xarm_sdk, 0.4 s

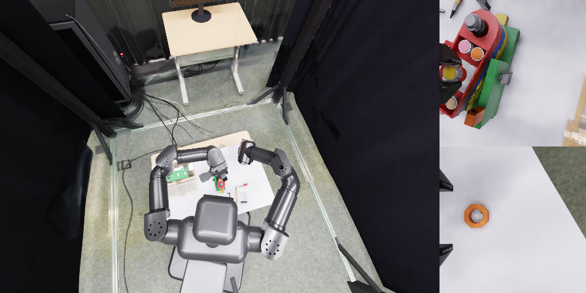R 481 -159 86, 0 1 -100, -99 17 0, 58. L 349 -11 124, 3 -6 -100, 84 54 -1, 20. Camera 66 -6 1294, 38 2 -92, 8 -100 2
right.set_servo_cartesian([481.3, -159.0, 86.5, -179.9, 0.5, -99.5])
right.set_gripper_position(474)
left.set_servo_cartesian([348.8, -10.9, 124.1, -179.6, 4.0, 123.0])
left.set_gripper_position(159)

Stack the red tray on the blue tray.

right.set_servo_cartesian([484.6, -162.6, 84.4, -180.4, 0.4, -99.5])
right.set_gripper_position(469)
left.set_servo_cartesian([350.1, -12.7, 123.0, -180.3, 3.7, 122.5])
left.set_gripper_position(101)
